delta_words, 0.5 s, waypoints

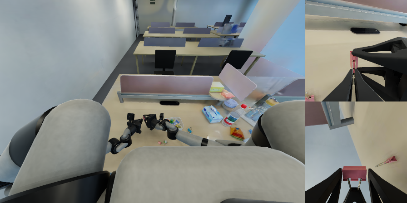R -55 570 393, -70 31 64, 10 93 -35, 37. L -79 563 368, 48 27 83, 87 -26 -42, 4. Base. Camera 690, 0 71 71, 100 0 0

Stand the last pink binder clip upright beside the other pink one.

R right 6 up 7 away 6 tipaway 1 cw 1 tipleft 1 open 17 L left 2 near 1 tipaway 0 close 2 B500500500
